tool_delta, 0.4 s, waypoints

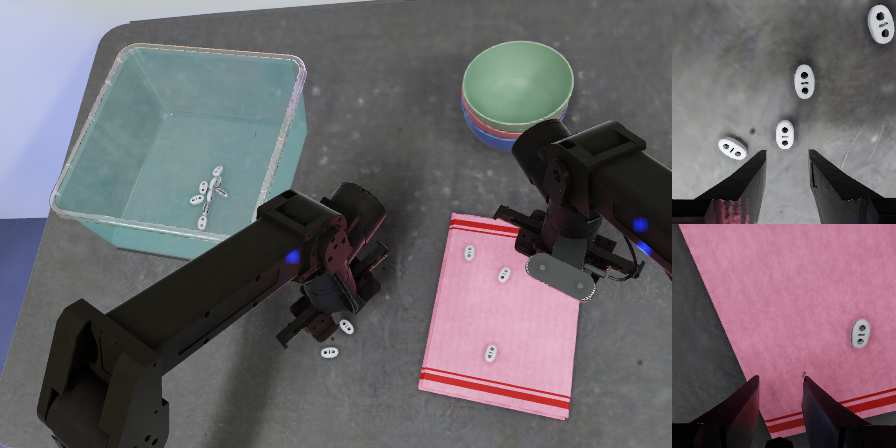R 161 787 346, 1 100 0, -84 1 54, 25. L -112 802 300, 2 100 -1, 76 -1 65, 25. Camera 844, -13 87 48, 99 15 0

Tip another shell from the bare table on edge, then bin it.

R500500500500500500501 L503497529501502501501
